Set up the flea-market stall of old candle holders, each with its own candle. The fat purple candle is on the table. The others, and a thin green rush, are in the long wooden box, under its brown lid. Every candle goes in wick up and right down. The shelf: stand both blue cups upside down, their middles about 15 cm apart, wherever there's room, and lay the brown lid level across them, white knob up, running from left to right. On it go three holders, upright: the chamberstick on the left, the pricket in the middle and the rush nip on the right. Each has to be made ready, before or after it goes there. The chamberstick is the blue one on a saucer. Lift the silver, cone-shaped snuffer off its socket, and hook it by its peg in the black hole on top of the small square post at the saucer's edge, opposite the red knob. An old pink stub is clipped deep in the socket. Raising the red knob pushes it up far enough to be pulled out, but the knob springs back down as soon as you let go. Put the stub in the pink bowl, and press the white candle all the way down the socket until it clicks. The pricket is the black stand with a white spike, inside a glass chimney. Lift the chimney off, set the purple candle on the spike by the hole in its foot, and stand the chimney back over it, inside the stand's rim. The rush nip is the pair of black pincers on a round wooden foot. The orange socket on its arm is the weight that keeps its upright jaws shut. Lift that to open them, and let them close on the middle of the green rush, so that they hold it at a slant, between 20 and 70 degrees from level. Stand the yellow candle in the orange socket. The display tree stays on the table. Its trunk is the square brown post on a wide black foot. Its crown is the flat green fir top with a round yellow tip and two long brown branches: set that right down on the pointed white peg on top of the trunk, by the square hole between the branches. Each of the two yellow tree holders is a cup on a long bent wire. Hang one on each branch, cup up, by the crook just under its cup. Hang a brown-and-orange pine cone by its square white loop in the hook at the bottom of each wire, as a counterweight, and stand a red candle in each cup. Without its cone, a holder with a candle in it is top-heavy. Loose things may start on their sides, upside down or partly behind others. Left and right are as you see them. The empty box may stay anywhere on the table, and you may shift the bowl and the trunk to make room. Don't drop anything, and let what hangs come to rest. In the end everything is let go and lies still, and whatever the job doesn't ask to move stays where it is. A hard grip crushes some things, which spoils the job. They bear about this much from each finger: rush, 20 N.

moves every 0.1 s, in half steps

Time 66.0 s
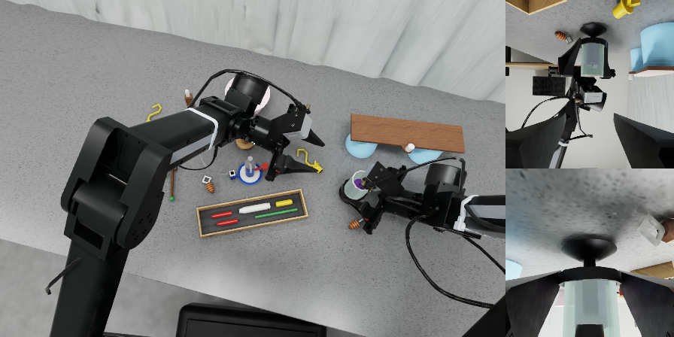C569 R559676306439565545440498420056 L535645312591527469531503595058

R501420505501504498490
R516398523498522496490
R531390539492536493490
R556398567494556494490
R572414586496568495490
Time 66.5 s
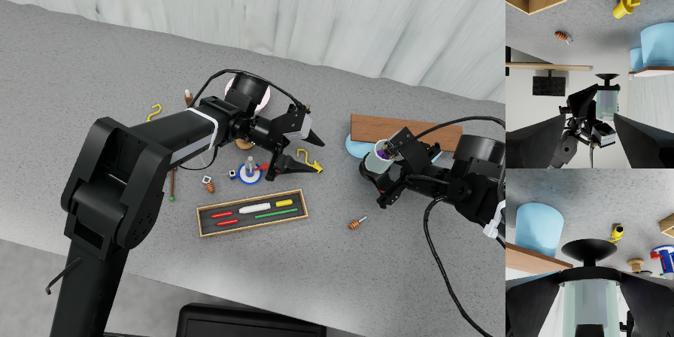C569 R567654315456570557421500439056 L535645312591527469531503595058

R589438598500574500490
R594444604508574502490
R594464597514564504490
R590478588516554505490
R568506563512532503490
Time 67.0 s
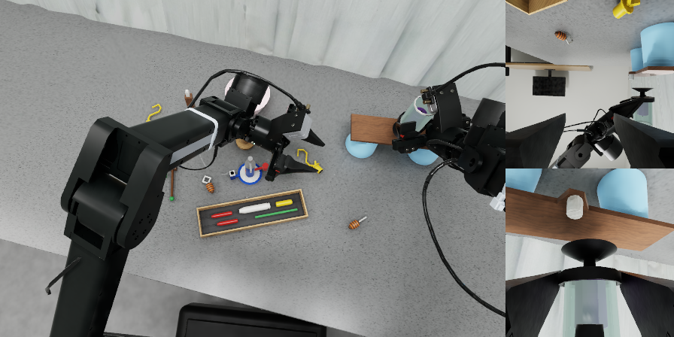C569 R585648334486568572402499482056 L535645312591527469531503595058

R548524544510514499490
R525524521506504497490
R513514505506502497490
R509500508509502496490
R508502510509500496490
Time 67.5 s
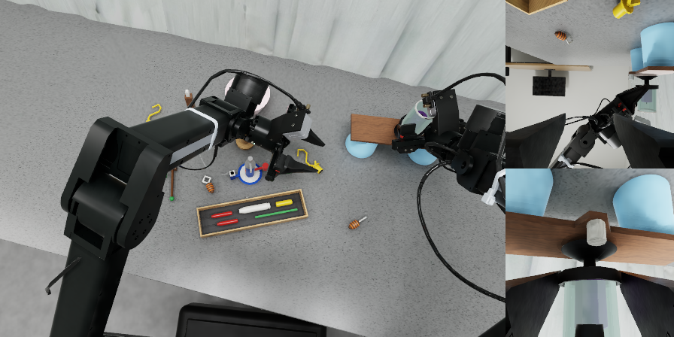C569 R589656336488567573401498486056 L535645312591527469531503595058

R509500512508500498490
R510498511506500497490
R509498508505502496490
R508500507
R509500505
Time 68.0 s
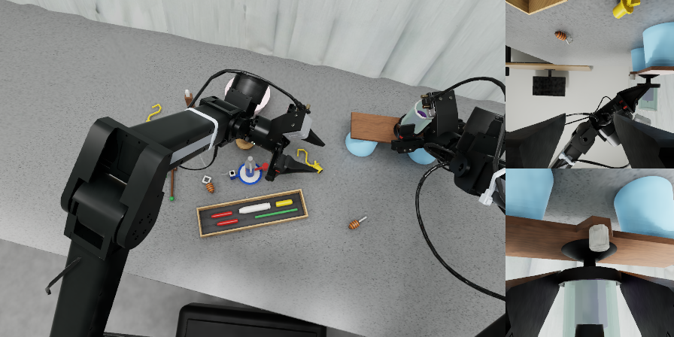C569 R589657337488565575401499486056 L535645312591527469531503595058

R509500505
R507498504
R507500504
R508500502
R508498502
R506500501
R505500503
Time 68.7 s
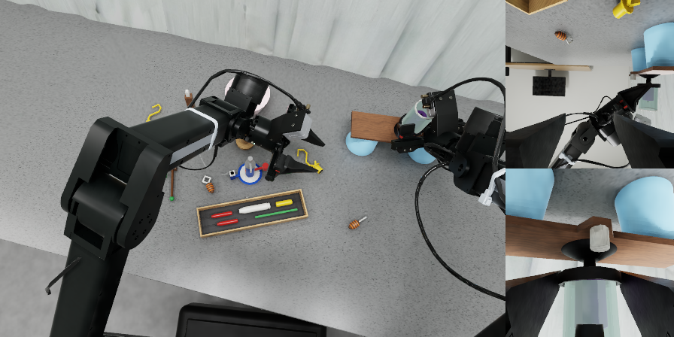C569 R589657337489565575401499486056 L535645312591527469531503595058

R505500503
hold
hold
hold
hold
hold
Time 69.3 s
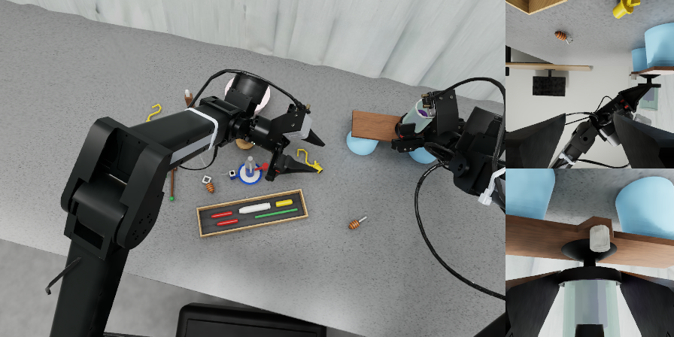C569 R590657338490565575401500486056 L535645312591527469531503595058

hold
hold
R498500499500500500514
R501500498500500500512
R498498499499498502509
R494498499
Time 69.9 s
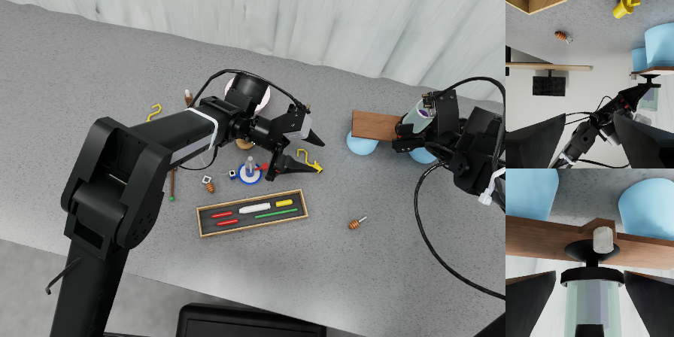C569 R590657338491565575401501487067 L535645312591527469531503595058

R496486484 L492490498
R498474468 L485480498
R504454446 L462470489500496500500
R508442435 L443466483500494500500
R494452439490512508494 L423464473501492498500
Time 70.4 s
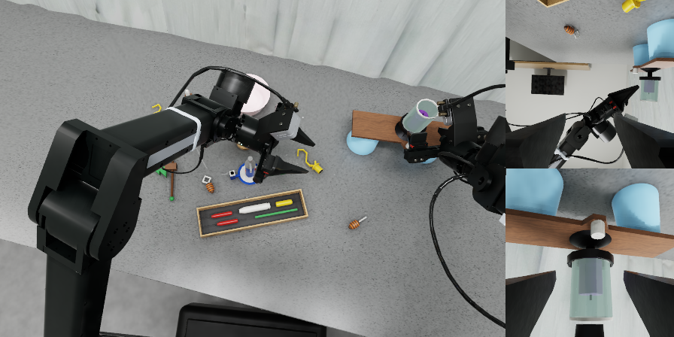C569 R591648327491565575401500488066 L527639309592527472528504596058

R478470446482524515494 L408464463501492498500
R440502444466542526484 L406468459500492500500
R414524441456556532487 L409472458502492501500
R389542437451566536477 L424480460503494499500
R385550435448570537483 L437486465501496498500
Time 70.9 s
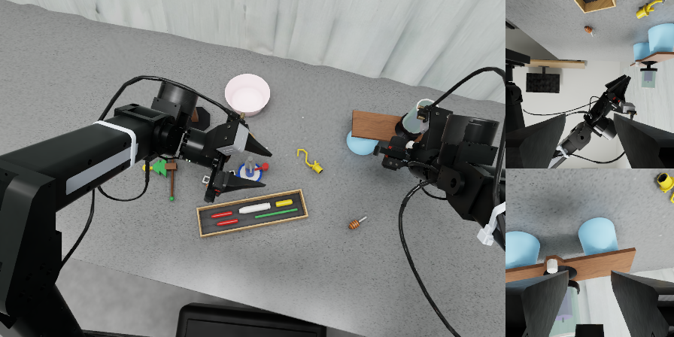C569 R572650315499584555405482526038 L506631300594527478522503598058

R383554434451572536470 L453490473501496498500
R386554438452572534478 L464492479
R384558441451572532489 L481496489
R384558444451570532500 L493498496
R389560444452568530500
